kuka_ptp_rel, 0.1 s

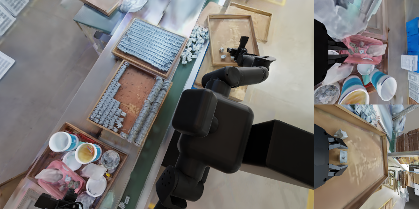R joints 60 -36 -34 -59 -90 -4 3, -115 -827 17, 25 -72 -65, -95 -31 -2, 54. L joints -32 71 -23 -81 63 65 -9, 482 555 165, 47 -1 -88, -4 -100 0, 14. Camera 136 148 1101, 11 -25 -96, -91 -40 0

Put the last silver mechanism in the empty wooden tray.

R: PTP_REL {A1 3.88, A2 1.44, A3 -1.92, A4 -5.07, A5 -0.75, A6 0.05, A7 -1.61}
R: GRIP(60.9)
L: GRIP(15.2)
